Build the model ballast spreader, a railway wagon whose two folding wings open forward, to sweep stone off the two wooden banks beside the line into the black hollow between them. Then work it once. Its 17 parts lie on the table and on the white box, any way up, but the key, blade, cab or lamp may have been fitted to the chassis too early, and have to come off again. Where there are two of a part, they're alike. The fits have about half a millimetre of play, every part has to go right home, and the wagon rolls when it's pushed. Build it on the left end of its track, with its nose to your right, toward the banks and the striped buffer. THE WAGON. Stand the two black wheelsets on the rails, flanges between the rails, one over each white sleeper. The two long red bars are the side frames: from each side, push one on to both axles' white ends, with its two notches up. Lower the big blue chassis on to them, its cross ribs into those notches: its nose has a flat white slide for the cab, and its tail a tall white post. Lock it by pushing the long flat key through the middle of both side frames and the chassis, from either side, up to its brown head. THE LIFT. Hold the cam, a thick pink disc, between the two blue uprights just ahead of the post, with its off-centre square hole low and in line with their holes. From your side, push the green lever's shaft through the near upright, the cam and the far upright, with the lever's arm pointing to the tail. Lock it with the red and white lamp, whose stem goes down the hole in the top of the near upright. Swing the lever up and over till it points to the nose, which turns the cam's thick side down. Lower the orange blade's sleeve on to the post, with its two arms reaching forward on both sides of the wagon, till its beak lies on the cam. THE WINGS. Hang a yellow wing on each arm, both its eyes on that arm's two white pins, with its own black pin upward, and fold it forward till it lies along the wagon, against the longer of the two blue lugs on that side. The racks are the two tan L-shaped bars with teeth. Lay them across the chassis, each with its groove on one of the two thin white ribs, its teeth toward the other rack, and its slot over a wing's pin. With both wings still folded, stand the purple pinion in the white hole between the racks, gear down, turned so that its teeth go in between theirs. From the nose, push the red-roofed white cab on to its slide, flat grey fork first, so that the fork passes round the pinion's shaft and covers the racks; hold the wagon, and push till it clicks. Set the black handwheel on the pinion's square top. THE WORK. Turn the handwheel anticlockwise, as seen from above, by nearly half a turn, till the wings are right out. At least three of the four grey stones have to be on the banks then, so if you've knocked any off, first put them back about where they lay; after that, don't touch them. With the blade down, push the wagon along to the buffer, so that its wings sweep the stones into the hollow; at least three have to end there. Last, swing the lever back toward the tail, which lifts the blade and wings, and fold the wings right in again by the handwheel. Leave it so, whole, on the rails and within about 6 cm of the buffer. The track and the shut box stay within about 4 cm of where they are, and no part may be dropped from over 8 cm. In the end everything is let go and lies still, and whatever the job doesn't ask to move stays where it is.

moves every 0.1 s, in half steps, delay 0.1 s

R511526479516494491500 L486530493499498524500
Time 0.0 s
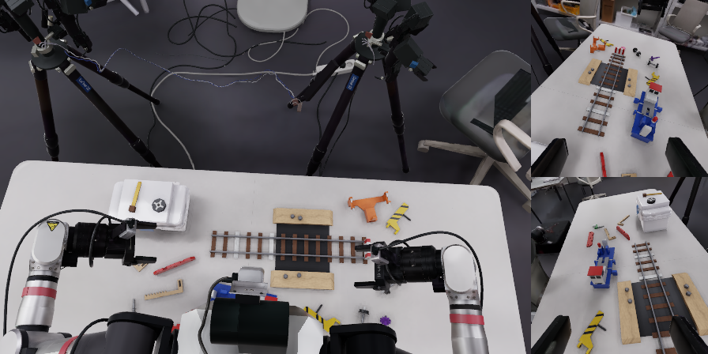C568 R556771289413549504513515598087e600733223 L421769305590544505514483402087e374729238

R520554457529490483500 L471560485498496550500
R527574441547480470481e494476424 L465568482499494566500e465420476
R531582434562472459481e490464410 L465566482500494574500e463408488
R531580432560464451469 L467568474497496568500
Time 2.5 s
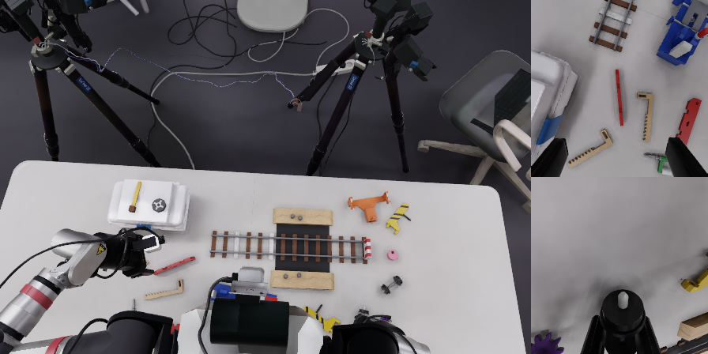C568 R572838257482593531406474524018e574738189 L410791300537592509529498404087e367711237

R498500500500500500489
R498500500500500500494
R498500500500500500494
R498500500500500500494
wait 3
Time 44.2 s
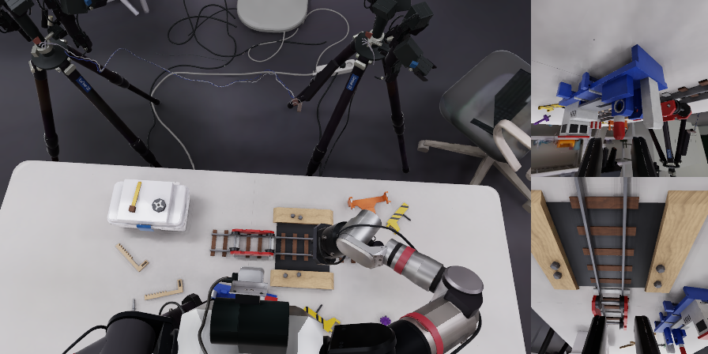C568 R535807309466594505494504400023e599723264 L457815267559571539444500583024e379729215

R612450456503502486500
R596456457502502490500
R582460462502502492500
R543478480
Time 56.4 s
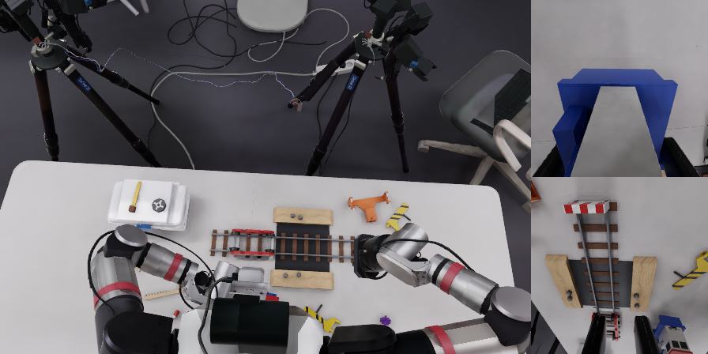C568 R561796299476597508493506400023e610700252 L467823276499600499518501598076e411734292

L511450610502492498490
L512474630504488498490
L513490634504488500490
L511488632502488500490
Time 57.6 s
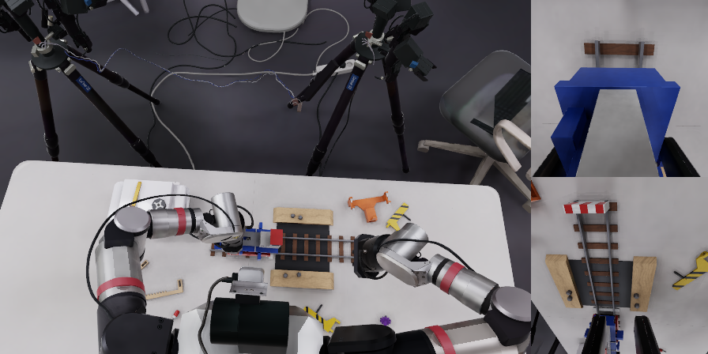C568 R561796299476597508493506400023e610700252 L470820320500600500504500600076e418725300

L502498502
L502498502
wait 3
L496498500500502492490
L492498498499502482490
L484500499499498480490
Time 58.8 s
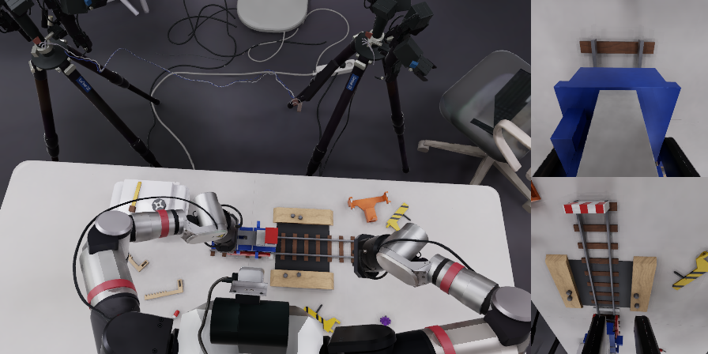C568 R561796299476597508493506400023e610700252 L468819320514599500505499600076e408724297

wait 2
L502506500498500496490
L502512500
L498516500
L500518498
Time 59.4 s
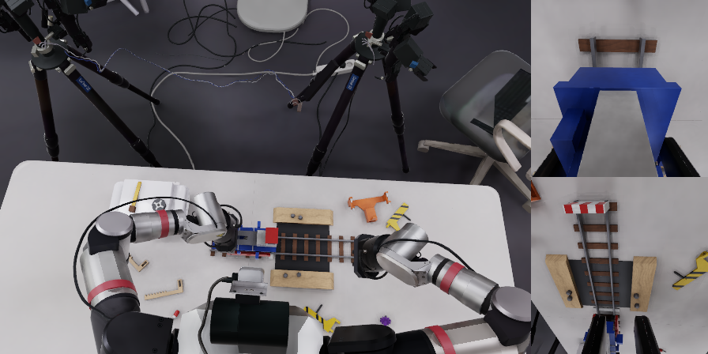C568 R561796299476597508493506400023e610700252 L469821320516599499505500600076e409725297

L498518498
L498516498
L498516500
L500518498
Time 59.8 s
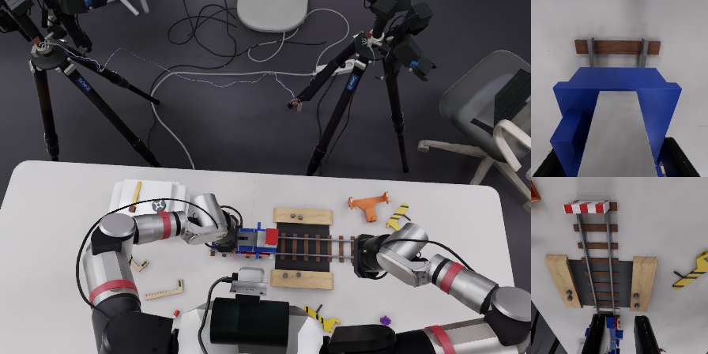C568 R561796299476597508493506400023e610700252 L469824320516599499505500600076e410727296

L498516498
L498514498
L498512498
L498510498
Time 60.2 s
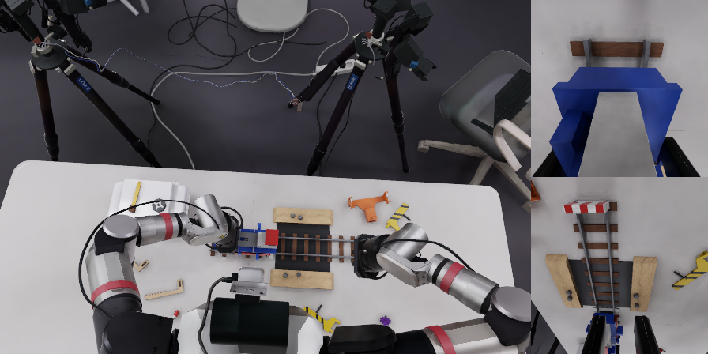C568 R561796299476597508493506400023e610700252 L469827320516599499505500600076e411728296

L498506498
L496506498
L496504498
L496504498
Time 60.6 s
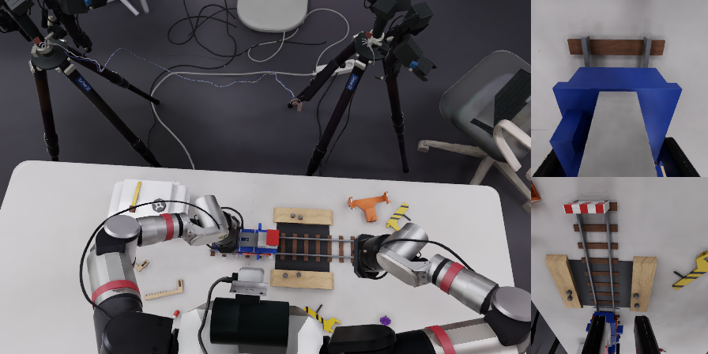C568 R561796299476597508493506400023e610700252 L469827320516599499505500600076e411729296

L496504498
L496504498
L496502498
L496502498
L496502498
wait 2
L498500498500500498514
L498500498500500498512
L500500500500500500511
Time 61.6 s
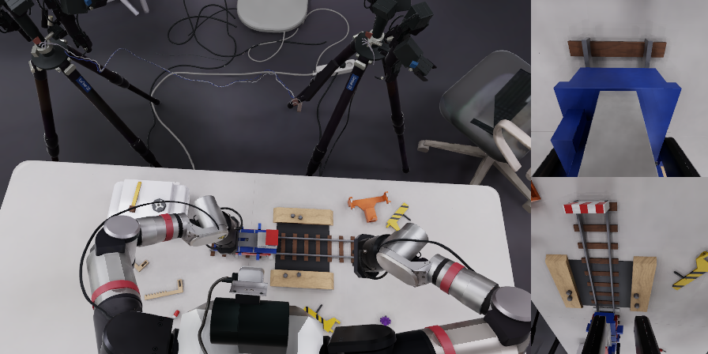C568 R561796299476597508493506400023e610700252 L469828320516599499505500600081e411729296

hold
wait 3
L498486502
L496474500
L492458502
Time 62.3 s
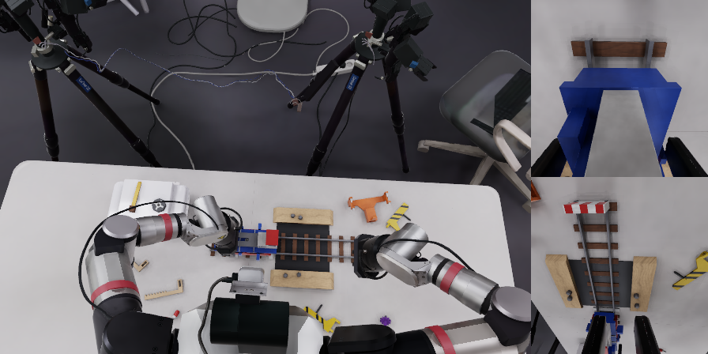C568 R561796299476597508493506400023e610700252 L468826320516599499505500600086e410728296

L492448502
L490442502
L490442500
L456454510500488500500
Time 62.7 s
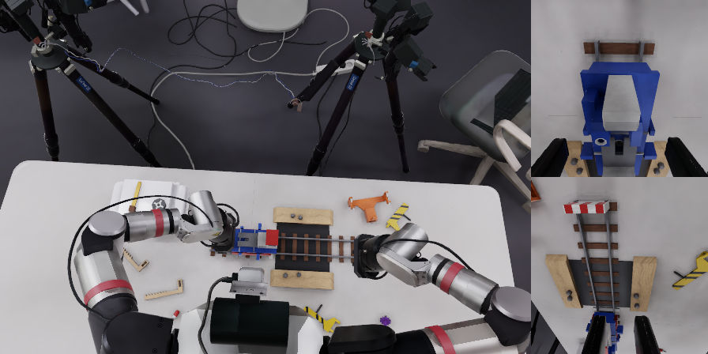C568 R561796299476597508493506400023e610700252 L467816320516599499505500600086e404721296

L425466518500474502500
L393468521500456504485
L383464522500444504485
L373462524502432504475
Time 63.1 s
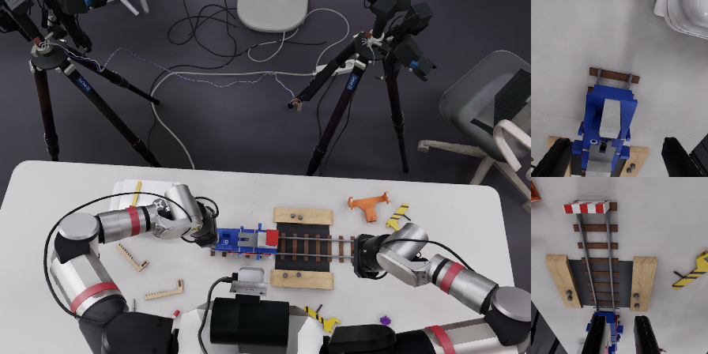C568 R561796299476597508493506400023e610700252 L450808324514599503480500598076e393713292

L377462524502424504482e433464445
L375462524502422502474e441466443
L375462524504420500482
L375462524506422498487
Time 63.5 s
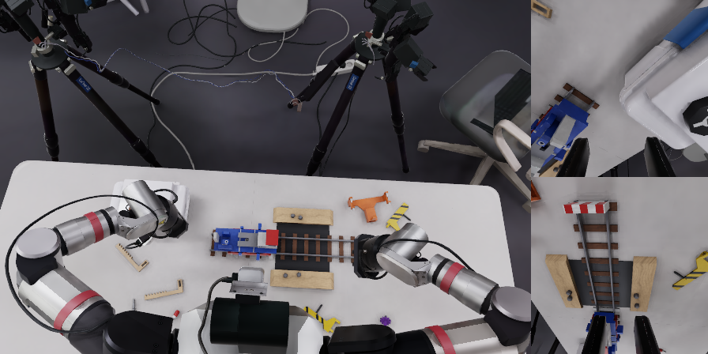C568 R561796299476597508493506400023e610700252 L424800329509599511430498572044e380705281

L375464524506426496495
L371468524506434498500
L369470527506442498500
L411512524504460498500
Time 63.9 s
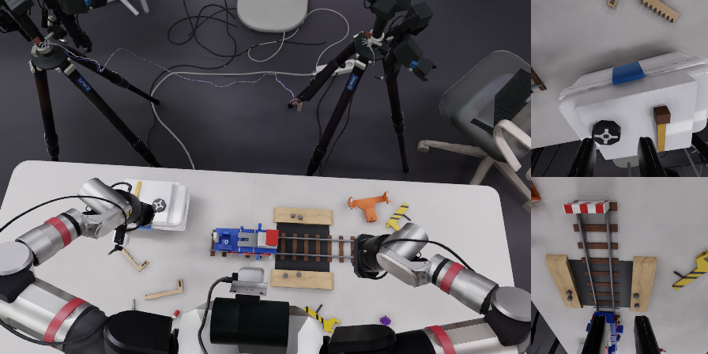C568 R561796299476597508493506400023e610700252 L398792334504598518404499528036e374697273

L449552525504476498500
L484544509500490498500
L492514500
hold
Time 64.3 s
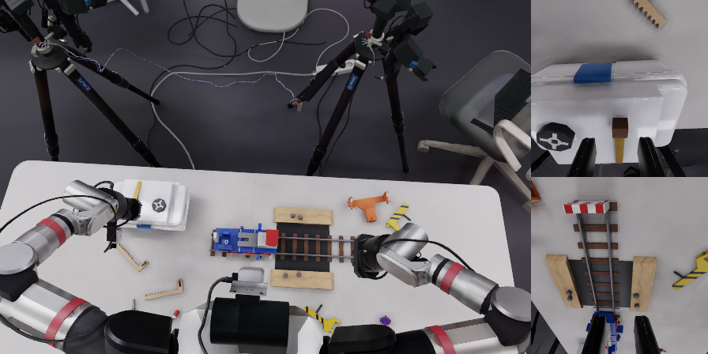C568 R561796299476597508493506400023e610700252 L389798338502598521401500512036e374700273

hold
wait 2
L498518504
L496536508502502500500
L498538504
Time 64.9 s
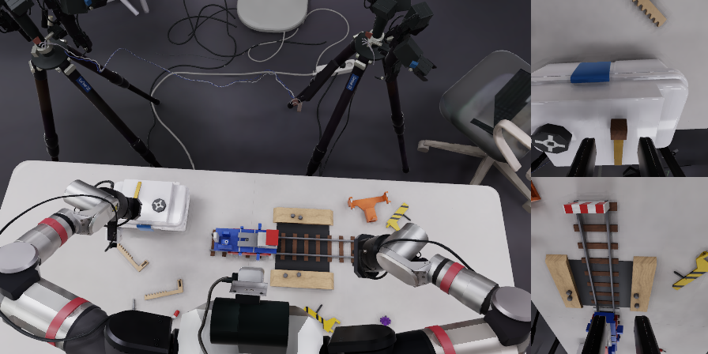C568 R561796299476597508493506400023e610700252 L388800339502598521401499513036e374701274

L498530500
L500518502
L500510500
L498506500500500500465
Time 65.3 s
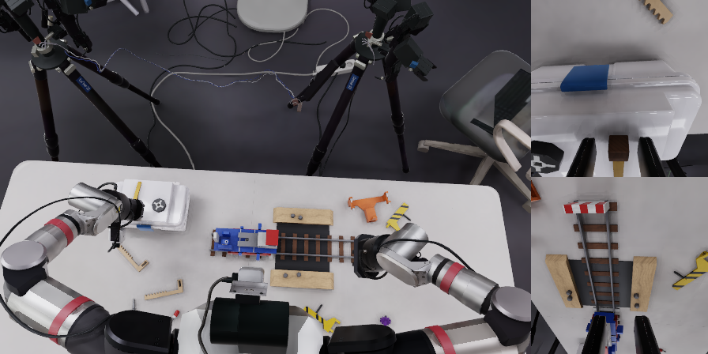C568 R561796299476597508493506400023e610700252 L388805340502598522401500513036e375705275

L498504498500500500465
L500502498500500500480
L500502498500500500483
L500502498500500500483
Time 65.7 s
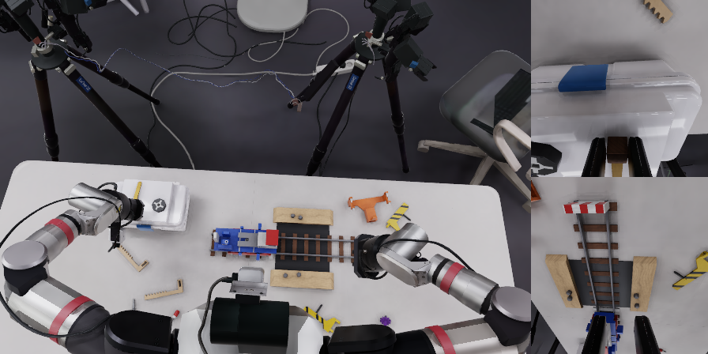C568 R561796299476597508493506400023e610700252 L388806340502598522401499513018e376705275

L500502498500500500484
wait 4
L500490498
L500480498
L498464500
L500452506
L517432489494500500490
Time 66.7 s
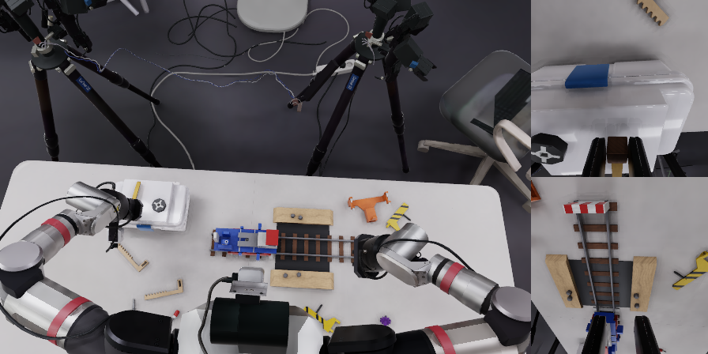C568 R561796299476597508493506400023e610700252 L388801339502598521401499513018e374702274

L537420470488500503490
L560416451482502505490
L573420436478502507490
L585432428481504511490
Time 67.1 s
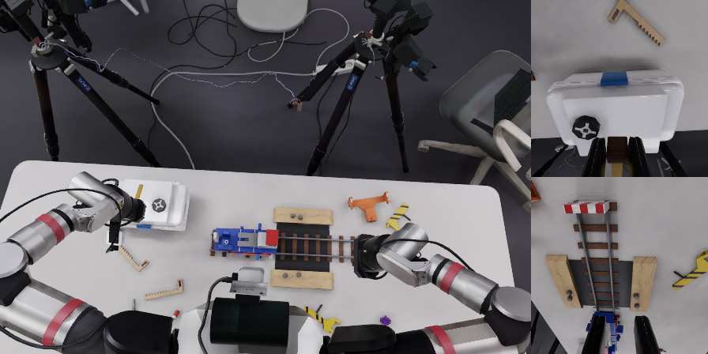C568 R561796299476597508493506400023e610700252 L397786330499600509401498512018e373693273

L590446421483504513490
L596466419487506513490
L602482421491508512490
L606506425497506510490
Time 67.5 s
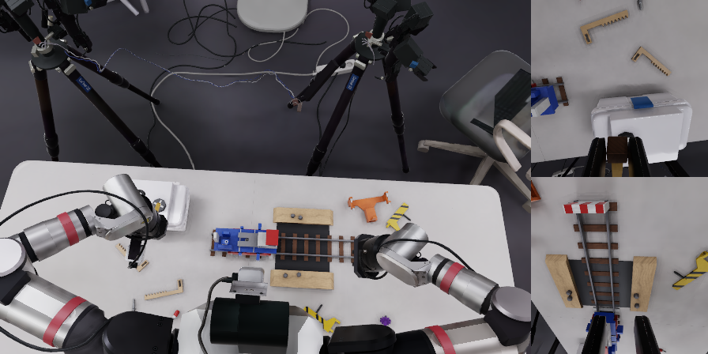C568 R561796299476597508493506400023e610700252 L416777314489599497401490514018e376692277

L606522427502506508490
L605542431506506506490
L601556437510506502490
L599568441512502497490e581574554
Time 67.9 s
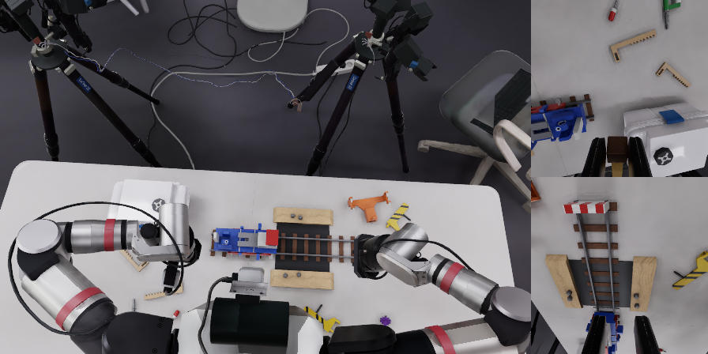C568 R561796299476597508493506400023e610700252 L437783299484599501402484515018e386704288

L595576445514500495490e593564551
L590582451514502493490
L586588454514500491490
L580594456513496489490
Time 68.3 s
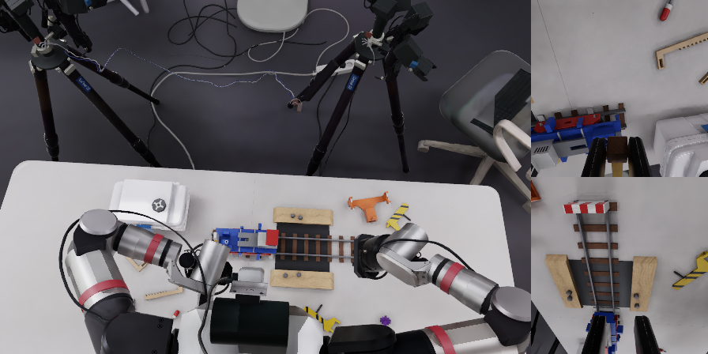C568 R561796299476597508493506400023e610700252 L457799289488599512402487513018e404720296

L578598458513494489490e586574490
L572604460513492487490e581568482
L569606469513496485490
L547594484507496490490
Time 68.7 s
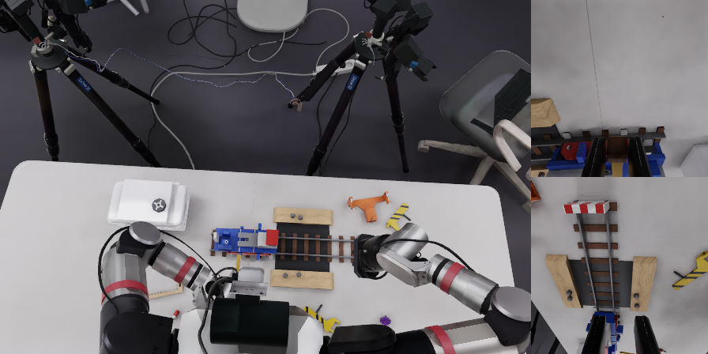C568 R561796299476597508493506400023e610700252 L474820282497597522400496507018e420736293

L532578500506496494490
L514542507504496498490
L502512498
hold
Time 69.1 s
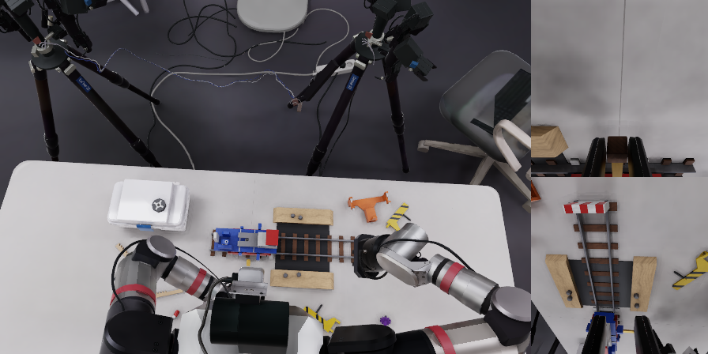C568 R561796299476597508493506400023e610700252 L480833281501597526400500505018e426744287

hold
L501500512
L503500520502502500490
L501498528
L499500528
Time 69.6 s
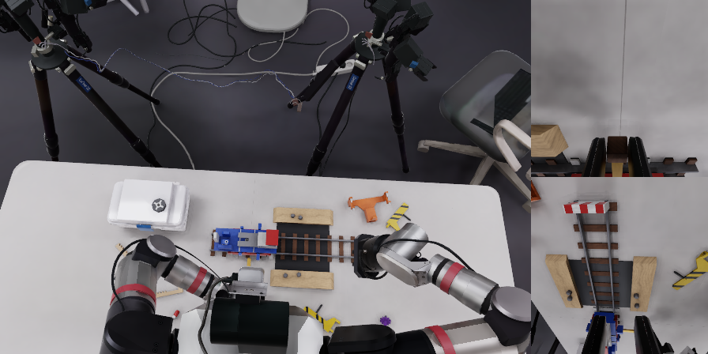C568 R561796299476597508493506400023e610700252 L480833283501597526400500505018e426744288

L499500530
L501498528
L502498532
L500498534
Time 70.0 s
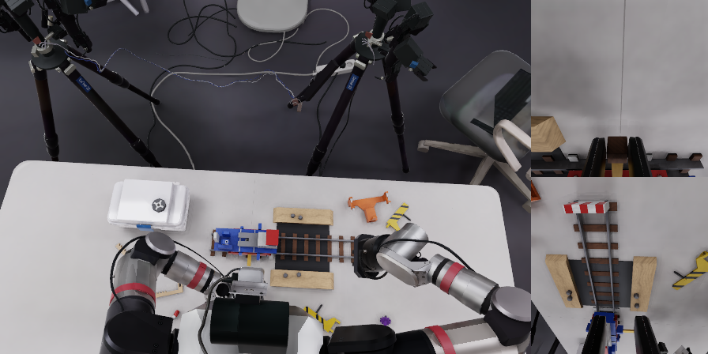C568 R561796299476597508493506400023e610700252 L480833287501597525400500506018e426742289

L501498530
L501498530
L501498528e494498500
L499498528e494500500
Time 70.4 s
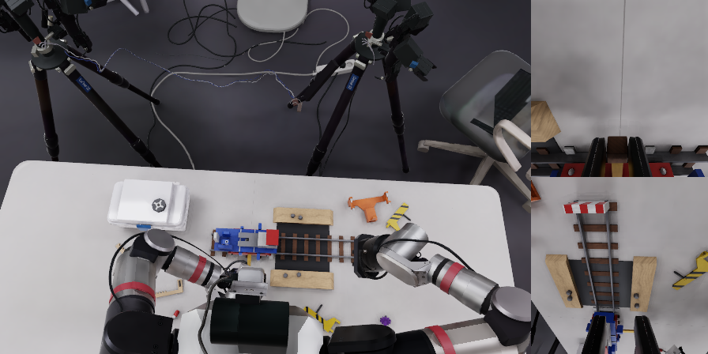C568 R561796299476597508493506400023e610700252 L481833293501597526400500506018e426741291

L501500528
L499500528
L499498528
L500498534
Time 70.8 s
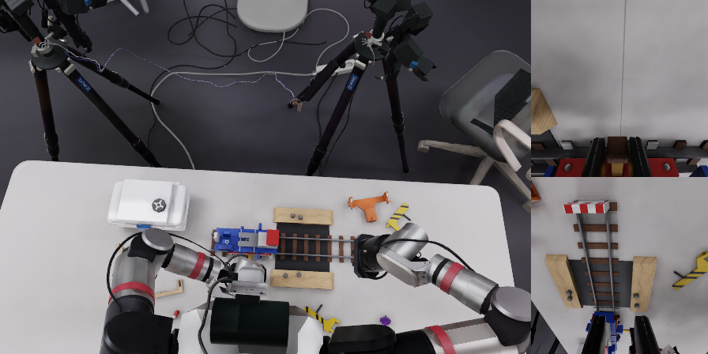C568 R561796299476597508493506400023e610700252 L481833296501597525400500506018e425740291

L500498536
L500498534
L500498532
L500498532
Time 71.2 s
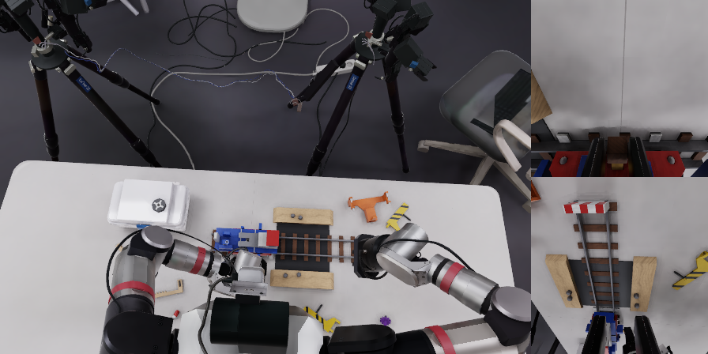C568 R561796299476597508493506400023e610700252 L481833301501597525400500506018e426739292

L497498530
L497498530
L497498524
L497498522
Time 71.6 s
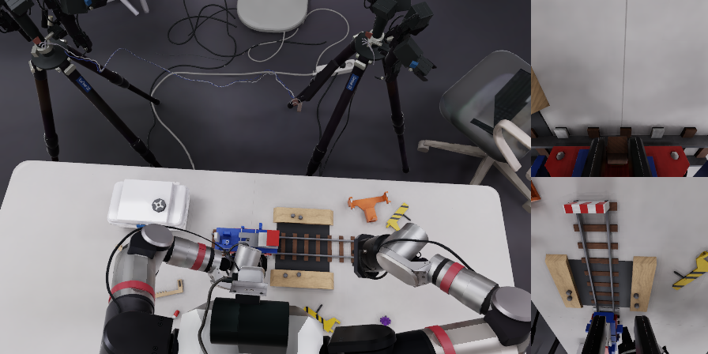C568 R561796299476597508493506400023e610700252 L482833304502597524400500506018e426738293

L497498518
L497498514
L497498512
L497498512
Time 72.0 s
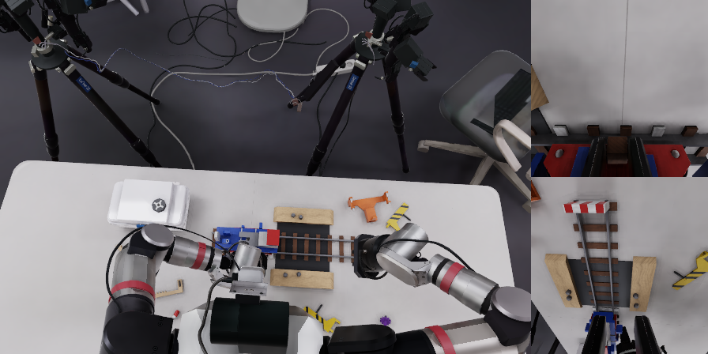C568 R561796299476597508493506400023e610700252 L482833305502597525400500506018e426738293

L497498512
L497498512
L497498510
L497498510
L497498510
L497498510
L496498506
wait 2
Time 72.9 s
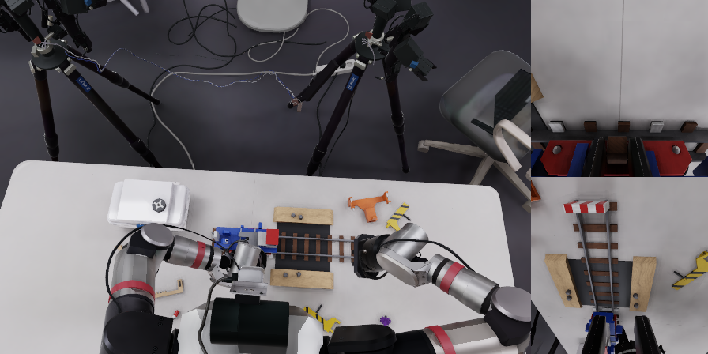C568 R561796299476597508493506400023e610700252 L481833307501597526400500505018e426738294

hold
hold
hold
hold
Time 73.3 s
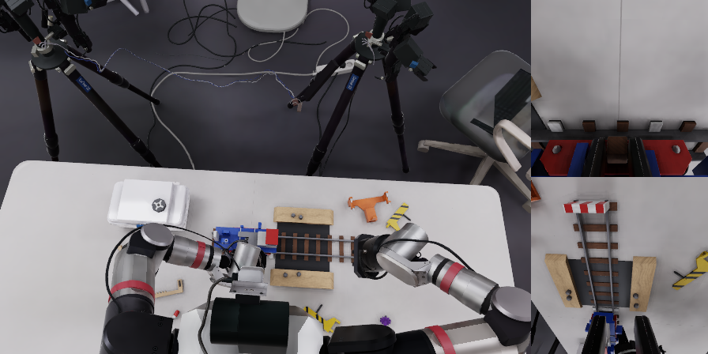C568 R561796299476597508493506400023e610700252 L481833307501596526400500505018e426738294

L502500498500500500514
L502500498500500500506
hold
hold
hold
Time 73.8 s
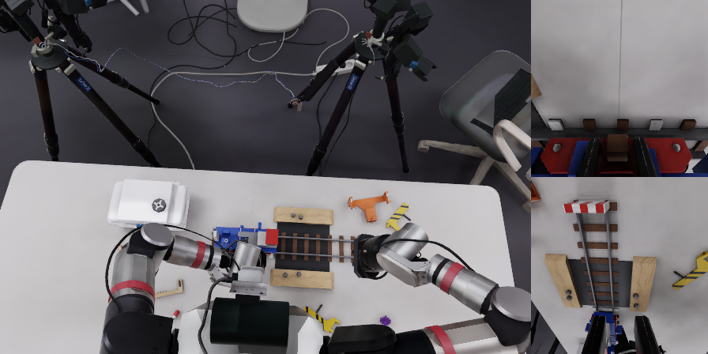C568 R561796299476597508493506400023e610701252 L481833308501596527400499505024e426738294

hold
hold
R469504514 L500492496
R437508529498500496500 L500480494
R408510543498498494512 L498466494
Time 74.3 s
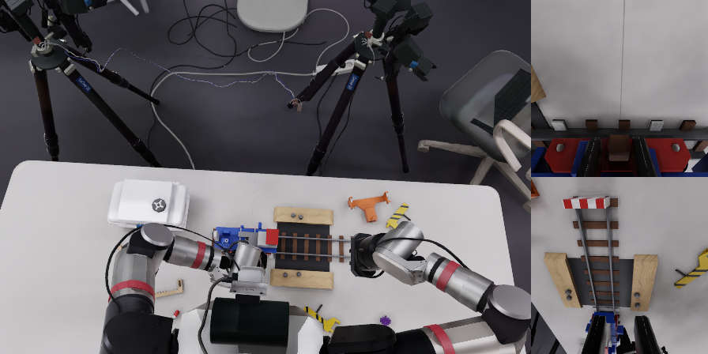C568 R557797301477597507493506400023e608705255 L481832306501596526400500506024e426737294

R394510549498498492512 L498458492
R386508546498498490519 L492434500496524506500
R386506544497498488513 L485412511493550512500
R386502538497498488519 L473398525489578517507
